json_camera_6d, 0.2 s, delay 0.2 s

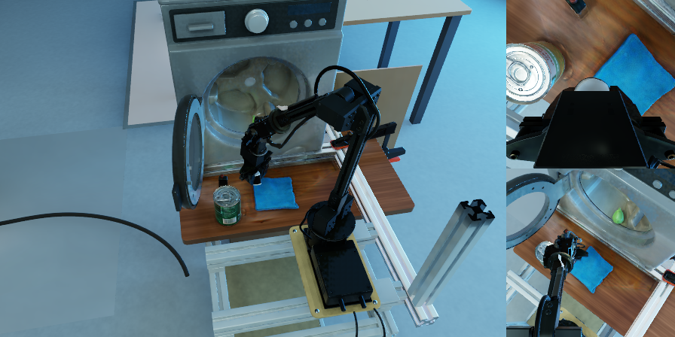R 3 19 956, -10 64 76, 70 -50 51, 28. Camera 806, 0 -70 -72
{"arm": {"position": [0.003, 0.019, 0.956], "rotation": [-0.710, -0.582, 0.396, 0.697, -0.500, 0.514], "gripper": 0.028}}

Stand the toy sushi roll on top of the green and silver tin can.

{"arm": {"position": [-0.043, 0.030, 0.929], "rotation": [-0.812, -0.513, 0.280, 0.569, -0.584, 0.579], "gripper": 0.000}}
